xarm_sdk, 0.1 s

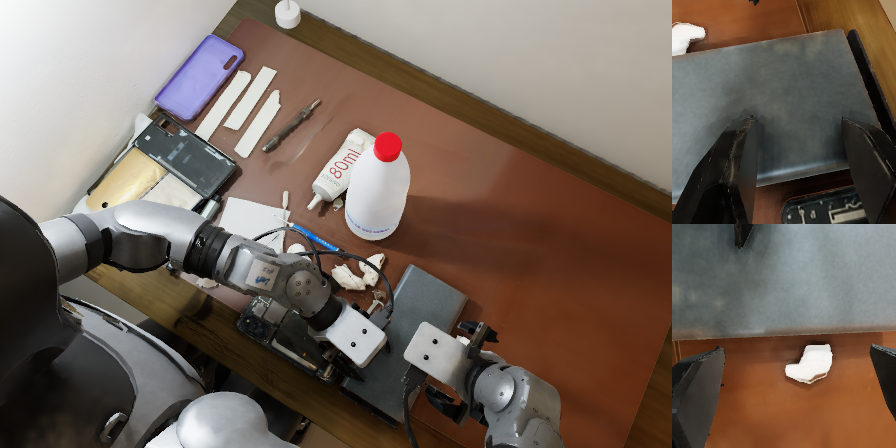R 196 -311 71, 19 31 -93, 98 -7 18, 80. L 152 -229 36, -19 -76 -62, -97 25 -1, 46. Camera 88 -199 755, 29 14 -95, 45 -89 1
right.set_servo_cartesian([196.5, -311.3, 71.1, 169.2, -18.3, 89.4])
right.set_gripper_position(850)
left.set_servo_cartesian([151.8, -228.8, 35.7, -179.1, -51.6, -105.3])
left.set_gripper_position(486)

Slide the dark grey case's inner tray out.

right.set_servo_cartesian([166.6, -294.8, 71.8, 158.8, -19.3, 93.3])
left.set_servo_cartesian([153.4, -224.1, 29.7, -179.8, -50.3, -104.4])
left.set_gripper_position(490)
